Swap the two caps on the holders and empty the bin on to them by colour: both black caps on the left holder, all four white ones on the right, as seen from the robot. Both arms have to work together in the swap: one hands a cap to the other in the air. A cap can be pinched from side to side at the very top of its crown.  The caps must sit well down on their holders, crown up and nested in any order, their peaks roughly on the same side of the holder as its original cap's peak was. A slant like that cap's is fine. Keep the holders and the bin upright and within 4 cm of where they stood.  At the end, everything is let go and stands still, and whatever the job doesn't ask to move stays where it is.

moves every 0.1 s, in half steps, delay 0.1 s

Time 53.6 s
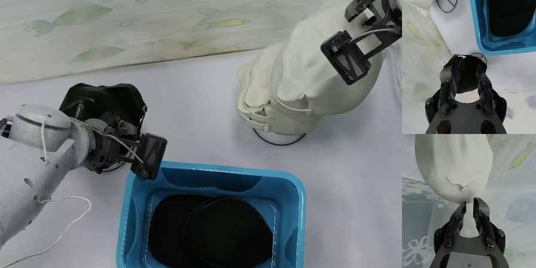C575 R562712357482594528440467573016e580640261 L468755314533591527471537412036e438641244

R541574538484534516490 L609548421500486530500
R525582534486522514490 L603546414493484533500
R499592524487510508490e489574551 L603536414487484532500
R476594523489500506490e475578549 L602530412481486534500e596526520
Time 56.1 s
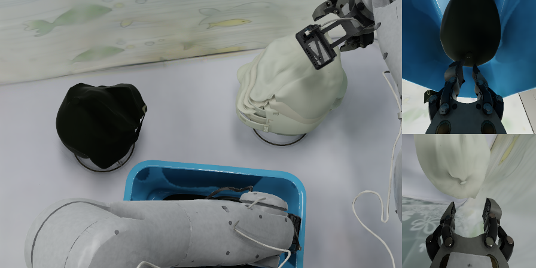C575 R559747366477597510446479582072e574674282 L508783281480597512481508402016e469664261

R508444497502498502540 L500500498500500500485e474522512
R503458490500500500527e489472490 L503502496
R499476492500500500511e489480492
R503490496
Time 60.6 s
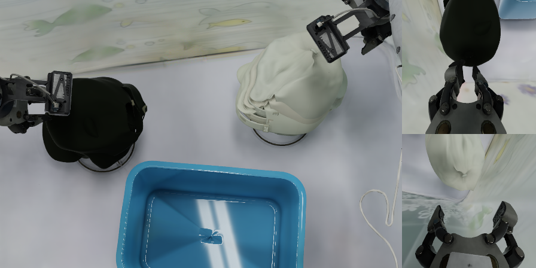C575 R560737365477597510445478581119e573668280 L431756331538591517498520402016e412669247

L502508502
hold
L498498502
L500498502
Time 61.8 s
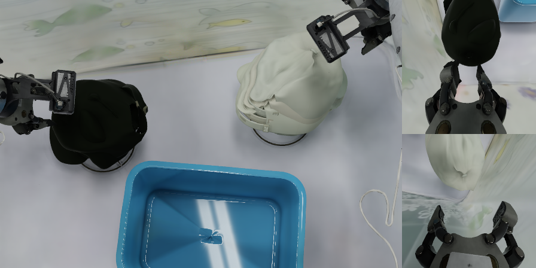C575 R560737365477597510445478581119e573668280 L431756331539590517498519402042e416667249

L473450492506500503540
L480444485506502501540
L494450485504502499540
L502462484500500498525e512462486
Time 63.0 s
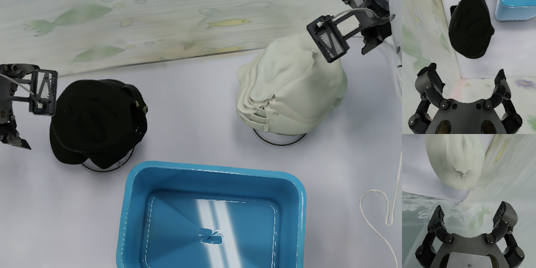C575 R560737365477597510445478581119e573668280 L427743328538590520497523403120e417656244

hold
hold
hold
hold
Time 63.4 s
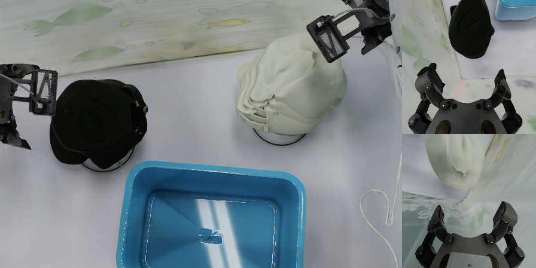C575 R560737365477597510445478581119e573668280 L427743328538590520497523403120e417656244

hold
hold
hold
hold
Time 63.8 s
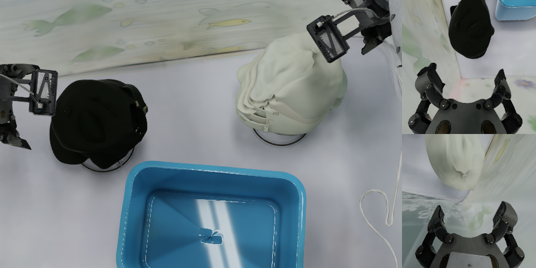C575 R560737365476597510445478581119e573668280 L427743328538590520497523403120e417656244

done
